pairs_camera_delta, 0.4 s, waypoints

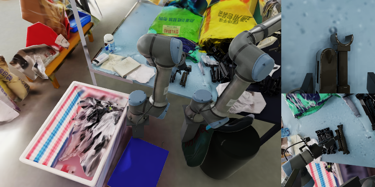R 774 -305 1199, -65 12 75, 52 79 32, 88. L 362 -167 1599, 41 41 81, 89 2 -45, 62. Camera 1968, 0 -62 -79

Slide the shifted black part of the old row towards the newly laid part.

R: position x=+0 y=+0 z=+0 | L: position x=-5 y=-16 z=-21 rotation rx=+0.1 ry=+0.0 rz=-0.1 grip=+1
